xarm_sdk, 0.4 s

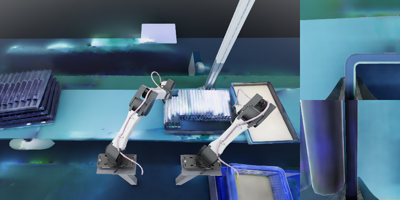R 293 -520 75, 20 5 -98, -2 -100 -5, 7. L 501 -49 81, 54 -4 -84, -2 -100 4, 8. Camera -185 26 1155, 51 2 -86, 2 -100 -2
right.set_servo_cartesian([293.5, -519.6, 74.7, -177.0, -11.7, -1.7])
right.set_gripper_position(69)
left.set_servo_cartesian([500.8, -49.3, 80.5, 177.6, -32.4, 0.3])
left.set_gripper_position(75)

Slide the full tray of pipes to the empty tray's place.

right.set_servo_cartesian([278.2, -483.2, 40.7, -168.3, -8.3, -3.8])
right.set_gripper_position(0)
left.set_servo_cartesian([476.7, -20.7, 36.1, 184.1, -27.8, 2.3])
left.set_gripper_position(0)
